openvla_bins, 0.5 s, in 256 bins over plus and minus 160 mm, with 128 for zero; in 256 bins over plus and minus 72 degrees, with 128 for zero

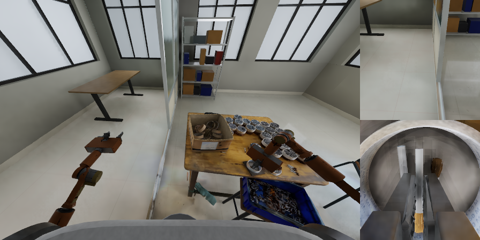R 514 318 695, -1 78 63, -57 -52 64, 3. L -446 93 692, 2 -50 86, 100 2 -1, 84. Base. Camera 719, 0 -77 -64

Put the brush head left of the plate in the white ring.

131 113 126 129 129 128 111 128 128 128 128 128 128 254 128 128 128
